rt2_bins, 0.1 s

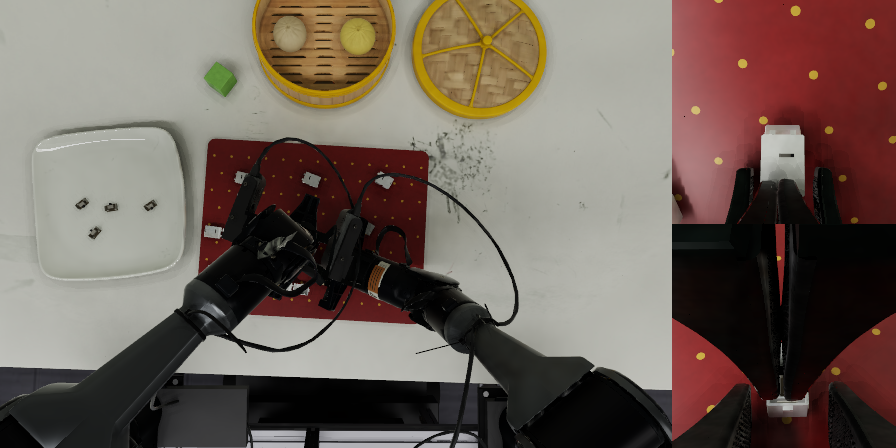R 262 47 16, 28 81 -52, 94 -33 0, 29. L 263 59 45, -2 -2 -100, 94 -33 -1, 0. Camera 267 6 696, 5 0 -100, 3 -100 1

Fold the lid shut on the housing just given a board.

0 127 126 130 128 128 128 178 128 128 127 128 128 128 255
